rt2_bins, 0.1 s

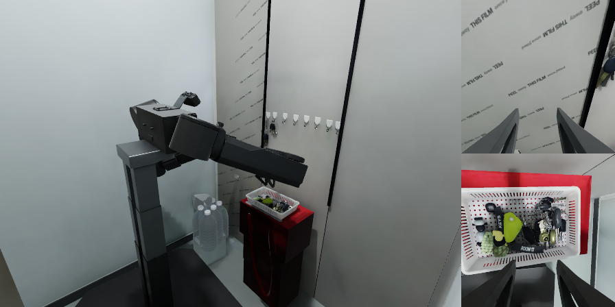R 575 -80 338, 29 -18 -94, 0 -98 18, 45. L 615 269 489, 100 6 -2, 6 -100 -1, 42. Base. Camera -206 -788 878, 57 75 -34, 79 -61 0

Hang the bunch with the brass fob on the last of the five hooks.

0 123 126 117 131 139 124 150 128 128 128 128 128 128 144 128 128 128
